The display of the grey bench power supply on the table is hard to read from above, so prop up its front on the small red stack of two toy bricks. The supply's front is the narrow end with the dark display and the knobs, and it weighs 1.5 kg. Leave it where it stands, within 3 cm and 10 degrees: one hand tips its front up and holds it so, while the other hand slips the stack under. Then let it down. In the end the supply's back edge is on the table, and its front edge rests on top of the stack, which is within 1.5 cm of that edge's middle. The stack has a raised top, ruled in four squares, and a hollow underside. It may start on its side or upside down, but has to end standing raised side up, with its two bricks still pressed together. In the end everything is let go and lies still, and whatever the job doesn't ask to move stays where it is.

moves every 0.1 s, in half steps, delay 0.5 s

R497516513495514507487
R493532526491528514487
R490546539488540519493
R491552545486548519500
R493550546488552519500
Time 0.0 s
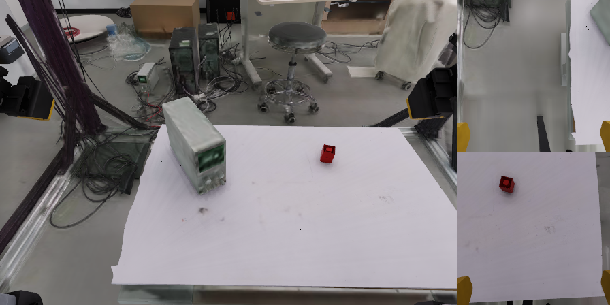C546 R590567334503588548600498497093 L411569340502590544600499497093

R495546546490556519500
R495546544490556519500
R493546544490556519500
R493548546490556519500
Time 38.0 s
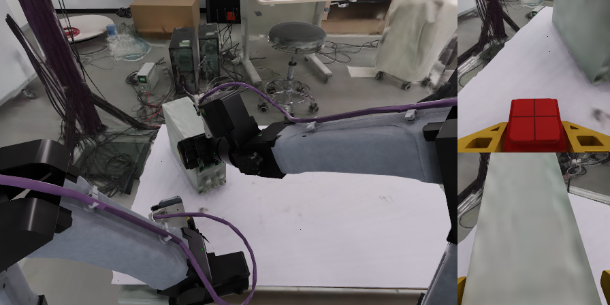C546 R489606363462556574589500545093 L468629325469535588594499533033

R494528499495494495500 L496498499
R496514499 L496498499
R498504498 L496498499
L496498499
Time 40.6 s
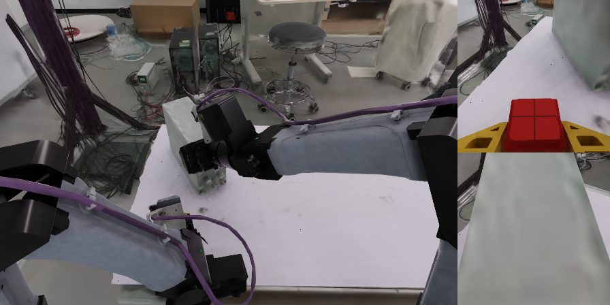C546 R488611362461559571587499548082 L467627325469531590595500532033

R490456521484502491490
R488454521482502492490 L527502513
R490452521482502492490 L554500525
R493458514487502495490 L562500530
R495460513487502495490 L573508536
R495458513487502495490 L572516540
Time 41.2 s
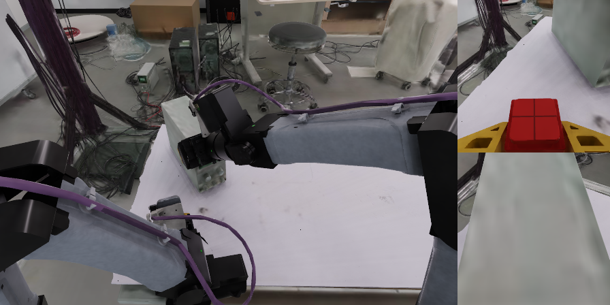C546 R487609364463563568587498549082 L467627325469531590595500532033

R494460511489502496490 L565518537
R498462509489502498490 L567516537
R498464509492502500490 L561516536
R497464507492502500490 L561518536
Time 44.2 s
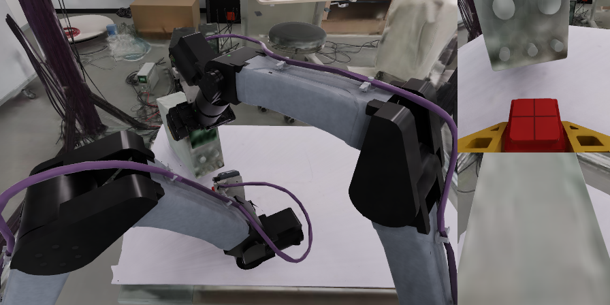C546 R483600371471580553587498550082 L494629342470530590595501531033

R498476502505502505490
R498476502505502505490
R500476502505502505490
R500476502505502505490
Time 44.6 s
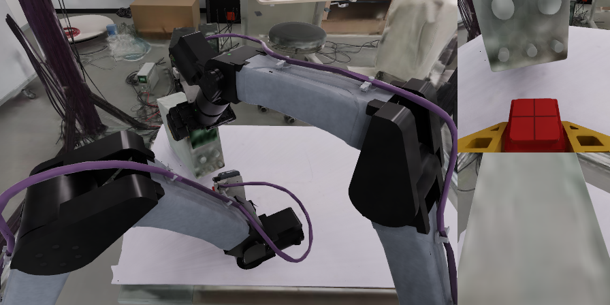C546 R483600371472580553587498550082 L494629342470530590595501531033

R498476502505502505490
R498476502505502505490
R498476502505502505490
R500476502505502505490
R500476502505502505490 L492510520
R498478502505502505490 L484518538
R498478502505502505490 L483520534
R500478502505502505490 L479522535
R498476502505502505490 L488520529
R500478502505502505490 L488522529
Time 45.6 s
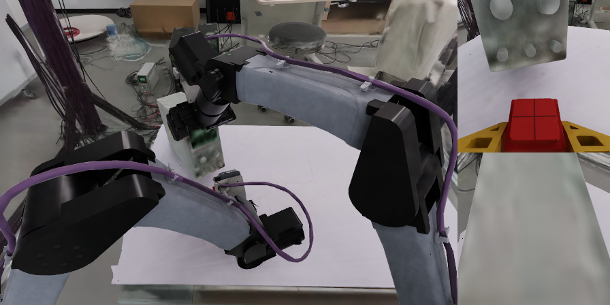C546 R483600371472580553587498550082 L495629342470530590595501531033

R498478502505502505490 L490520522
R500478502505502505490 L494518520496504499490
R500476502505502505490 L497520515494506499490
R498476502505502505490 L495524513494506501490
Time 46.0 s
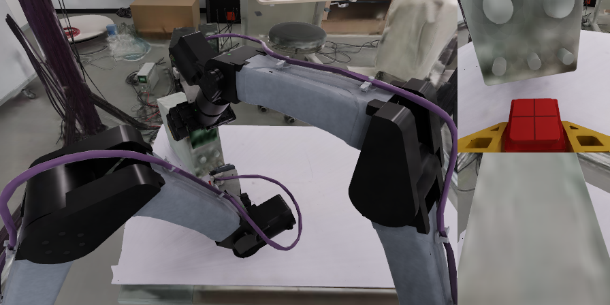C546 R483600371472580553587498550082 L492630348468529590594500533033

R498478502505502505490 L493526514492506502490
R500478502505502505490 L491524516494504499490
R498478502505502505490 L491522516494504499490
R498478502505502505490 L491522516494504499490
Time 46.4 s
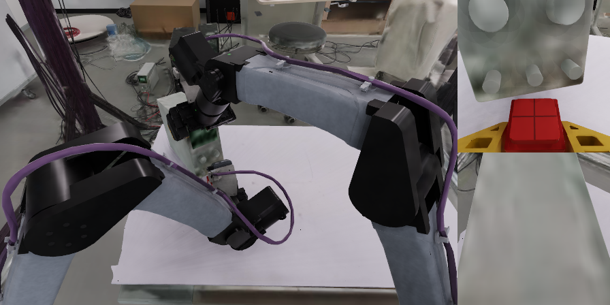C546 R483600371472580553587498550082 L491631352468528591594499533033

R500478502505502505490 L488518513494502499490
R498476502505502505490 L491516506494504499490
R498476502505502505490 L498512498496504499490
R498476502505502505490 L500512498496504499490
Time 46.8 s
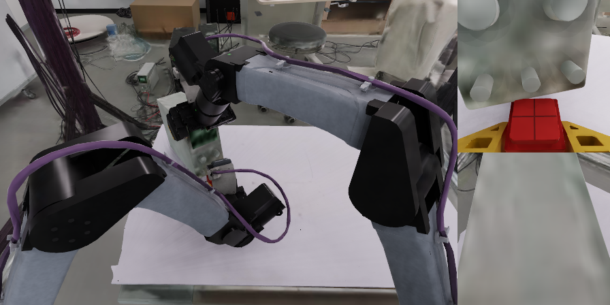C546 R483600371472580553587498550082 L491632354469528591595500532033

R500476502505502505490 L499512496496504499490
R498476502505502505490 L500512498496504499490
R498478502505502505490 L498512498496504499490
R500478502505502505490 L497512497496504499490
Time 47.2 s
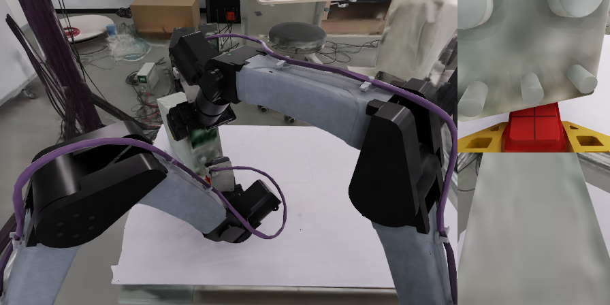C546 R483600371472580553587498550082 L489633357468528590594501533032

R498478502505502505490 L497512497496504499490
R498478502505502505490 L497512497496504499490
R498478502505502505490 L497512497496504499490
R500478502505502505490 L497512497496504499490
R498478502505502505490 L497512497496504499490
R498478502505502505490 L500510498496504499490
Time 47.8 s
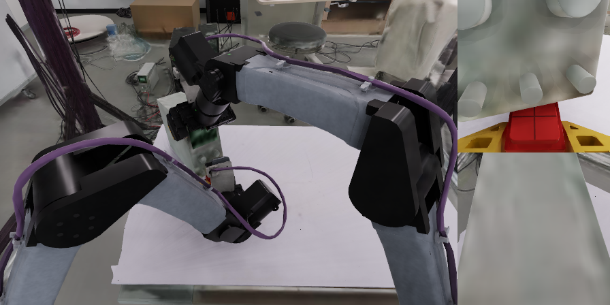C546 R483600371472580553587498550082 L489633357468528591594501533032

R500478502505502505490 L502506500
R500478502505502505490
R498478502505502505490
R498478502505502505490
R500478502505502505490
R498478502505502505490
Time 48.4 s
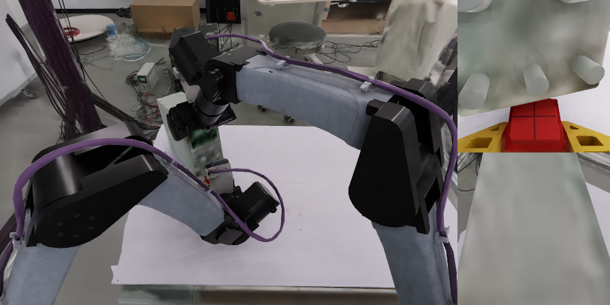C546 R483600371472580553587498550082 L489634356469529591595501532032

R498478502505502505490
R500478502505502505490
R498478502505502505490
R500480500508502507490 L500498500
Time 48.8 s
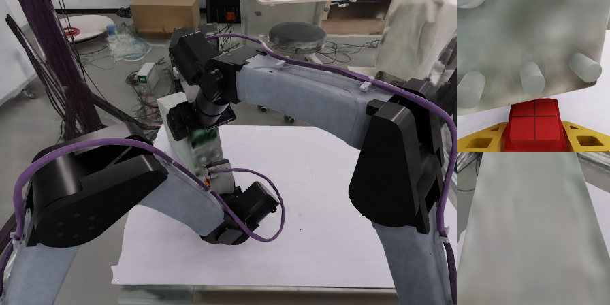C546 R483600371472580553587498550082 L489635356470530591595501531032

R501482496510502508490 L500500500
R501484494514502509490
R500486492516502509490
R501494496514502507490
R500500500512502508490
R498502502511502506490
R498506502509502504490
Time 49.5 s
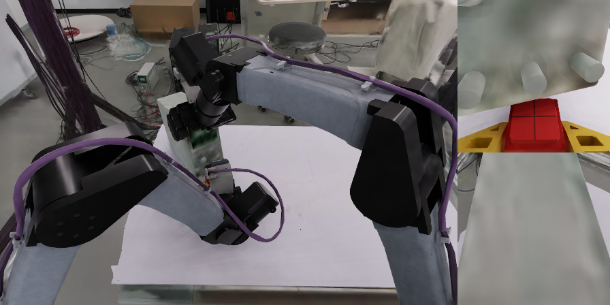C546 R484601370471580553587498549082 L489635356470530591595501531032

R497510505509502504490
R497516505509502504490
R497518505509502502490
R495522505507502503490
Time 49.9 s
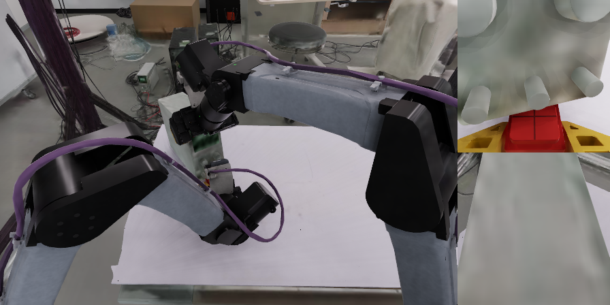C546 R484602369470578555587499549082 L489635356470530591595501531032

R495526505506502501490
R495526505506502501490
R495526505
R495526505
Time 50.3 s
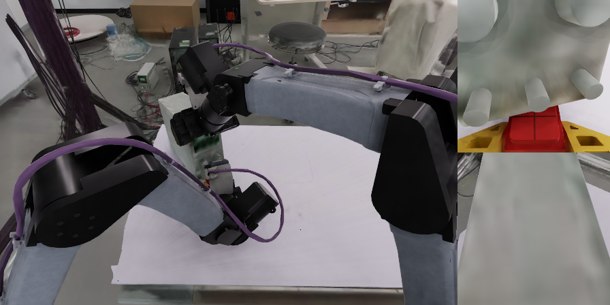C546 R485602369469577556587500549082 L489635356470531591595501531032

R495526505
R495526505
R495526505
R497526503
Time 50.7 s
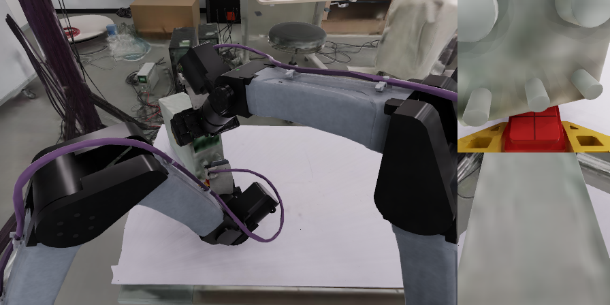C546 R485602369468576556587500549082 L489635356470531591595501531032

R496526501
R499524496
R501524496495500495490
R501524494495500495490
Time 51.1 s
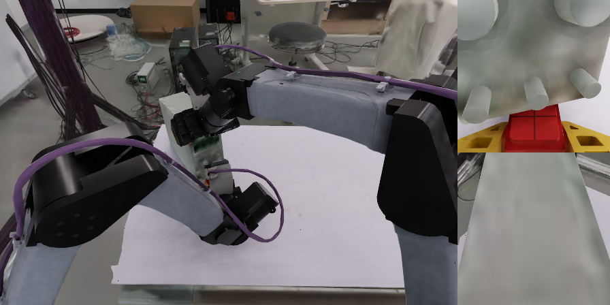C546 R485602370468575558587500549082 L489635356470531591595501531032

R501524494495500495490
R501524494495500495490
R501524494495500495490
R501524494495500495490
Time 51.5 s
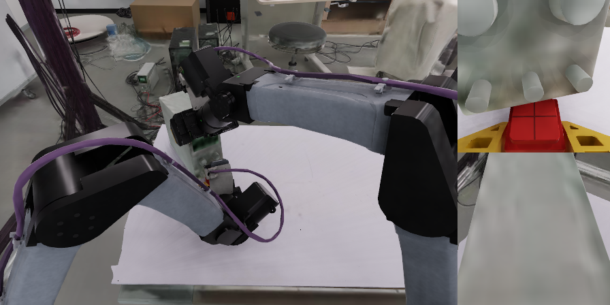C546 R484602371467573560588499548082 L489635356470531591595501531032

R501524494495500495490
R501524494493500495490
R501524494493500495514 L500498500500500500525
R501522494493500495512 L500498500500500500525
R501522494493500495511 L500498500500500500522
R501522494495498495500
R501520494495496495500
R501520494495496495500
R499514494495496495500
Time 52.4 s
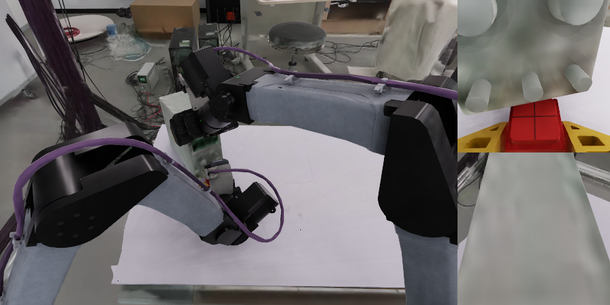C546 R484602371467572561588499548087 L489635356470530591595501531045

R499512494495496495500
R503504487495496495500 L511494473
R506498480495496495500 L521486446
R506496480495496495500 L519484445
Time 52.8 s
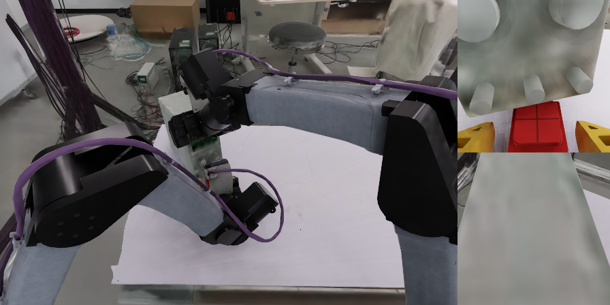C546 R484603371468573561588500547092 L489635356470529591595501532056

R512482469495496495500 L521462436
R516466462495496497500 L511446438
R520460461497496497500 L504440450
R525440452 L502430451504496499500
R530428447 L499428447
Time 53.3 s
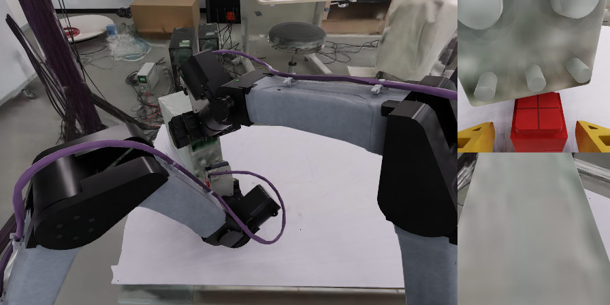C546 R484604370468573560588500547092 L490635353470531590595501531056

R530434447 L495438456
R529448453495498495500 L493448465
R526464460492498493500 L487456476503496503500
R525476464492498493500 L488460484
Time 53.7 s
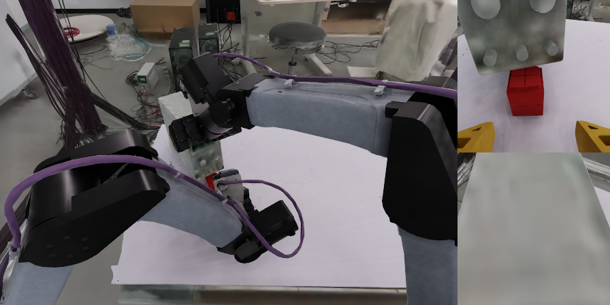C546 R485604368469574560588499547092 L495632345471532590595501530056

R524476466492496493500 L493462485
R522468467495496495500 L493468487
R522464467497496497500 L496470489
R522464467497496497500 L496470491
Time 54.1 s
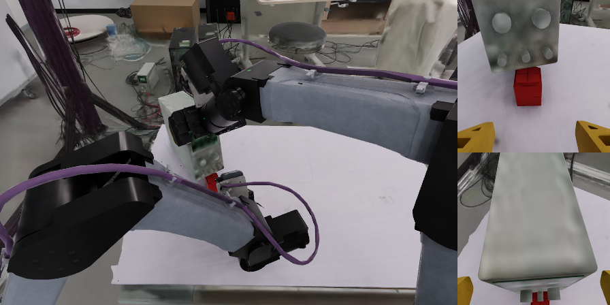C546 R487595364467572561588500547092 L496627340471532590595500531056

R520468469497496497500 L498470492
R519476472495496495500 L498472492
R517482474495496495500 L498470492
R517484474495496495500 L498470492
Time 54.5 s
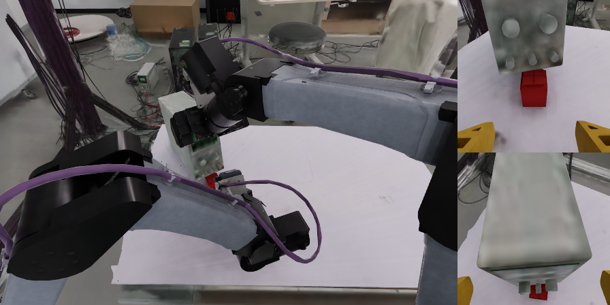C546 R488595362468573560588500547092 L495626339469532589595501533056

R515482476495496495500 L498470492
R515482476495496495500 L498470492
R515480476495496495500 L498470492
R513480477495496495500 L498472492
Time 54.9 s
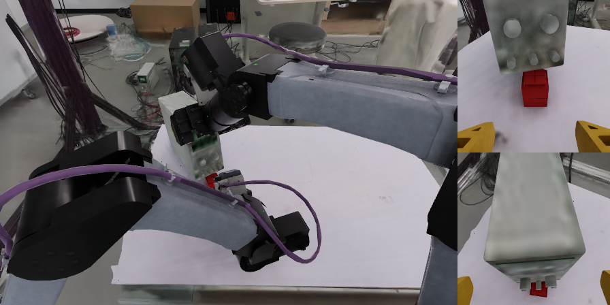C546 R488593361468573561588500547092 L495626339469532589594501533056

R513480477495496497500 L499472494
R513478477497496497500 L499478496
R512478479497496497500 L500484498
R512478479497496497500 L500488498
R512478479497496497500 L500488498
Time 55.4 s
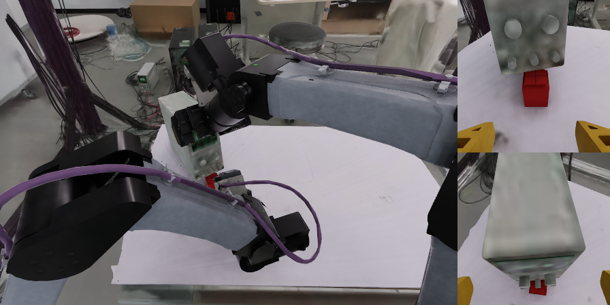C546 R489593361468573560588499547092 L495625338469532589595501533056

R514478479497496497500 L500490498
R514478479497496497500 L500490498
R512478481 L500490498
R511482483 L500490498
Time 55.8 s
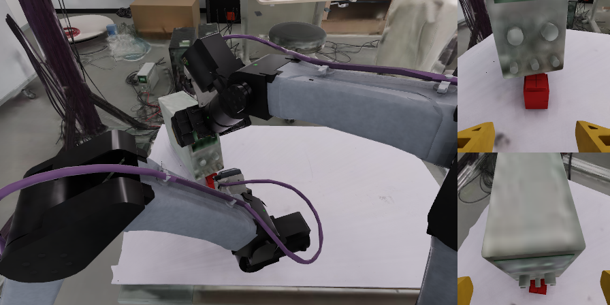C546 R489594361469573560588499547092 L495624338469531590595501532056

R511484483497496497500 L500490498
R511484483 L500490498
R509484484 L500492498
R509484484 L500494500
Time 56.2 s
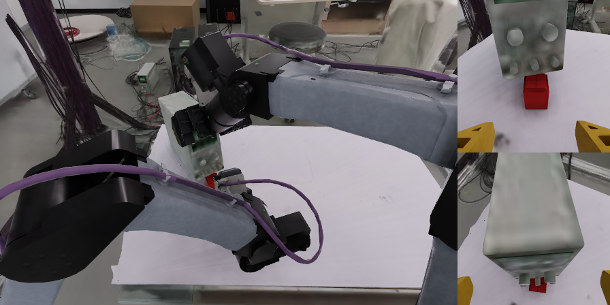C546 R489593361469573560588499547092 L495624338469531590595501532056

R509484484
R509484484
R509484484
R507484486
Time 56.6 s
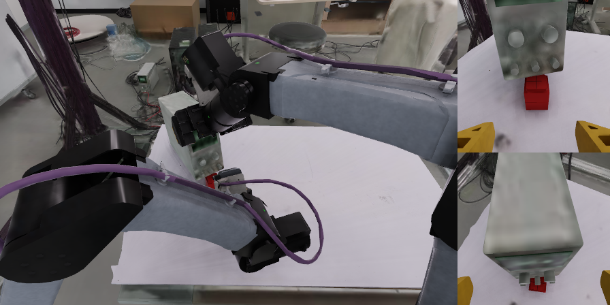C546 R489593360469573560588499547092 L495623338469531590595501532056

R504484491
R501488496
R498494498
R498494500
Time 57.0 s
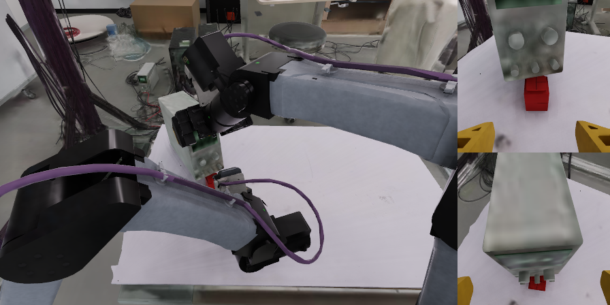C546 R490593360469574560588499547092 L495623338469531590595501532056

R496494501
R496494501
R496494501
R496494501
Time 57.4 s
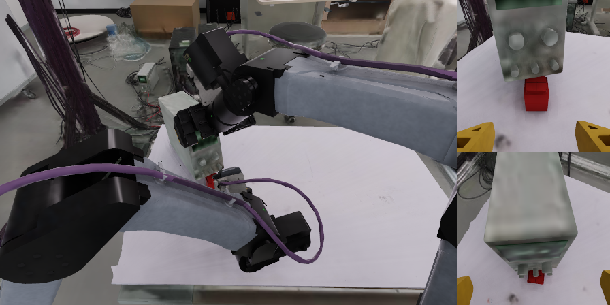C546 R491592358470575559588499547092 L495622338469531590595501532056

R496494501
R496494501
R496494501
R496492501
R496494501
R496496501
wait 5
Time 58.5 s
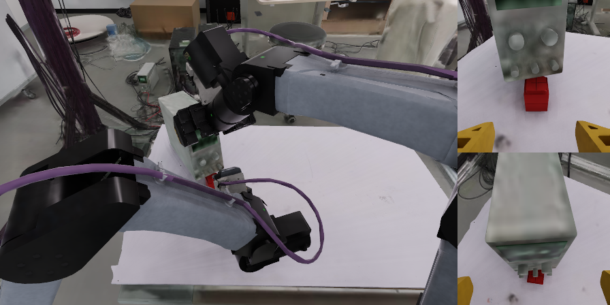C546 R491591358469575559588498548092 L495622338469531590595500532056

hold
hold
hold
hold
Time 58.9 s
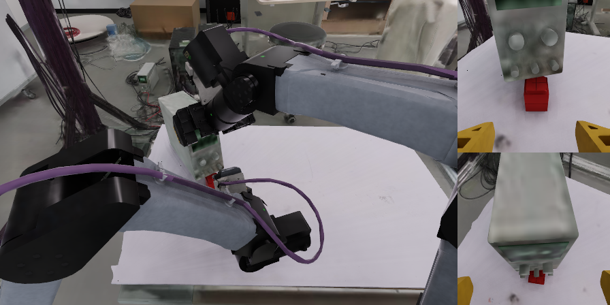C546 R490591358469574559588499548092 L495622338469531590595500532056

done
